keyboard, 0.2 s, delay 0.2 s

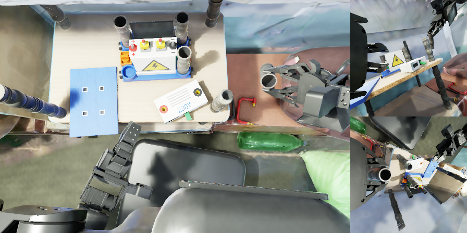R 240 548 180, -66 66 36, -7 -53 84, 37. L -117 637 70, 43 3 90, -33 94 13, 35. Camera 730, 0 99 16, 100 0 0

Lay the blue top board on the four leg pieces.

R> a46 r11 s3 k4 e3 j4 x11 L> a17 f10 s9 l2 x1
